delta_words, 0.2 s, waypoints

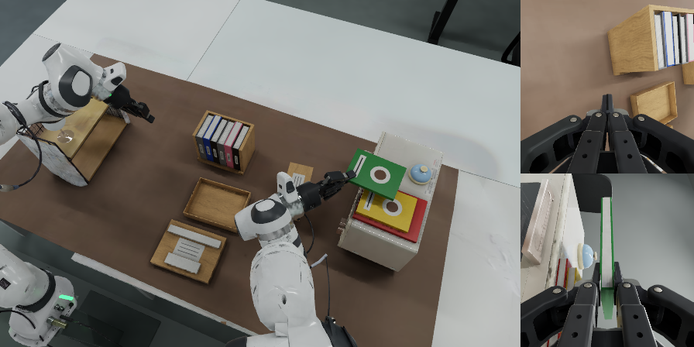R 252 922 525, 90 -3 44, -2 -100 -3, 13. L -364 988 781, 54 84 1, 75 -48 -46, 1. Camera 1189, 0 87 50, 100 0 0

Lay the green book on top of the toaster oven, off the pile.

R right 25 down 16 away 47 tipnear 1 cw 5 tipleft 1 close 13 L right 0 open 1
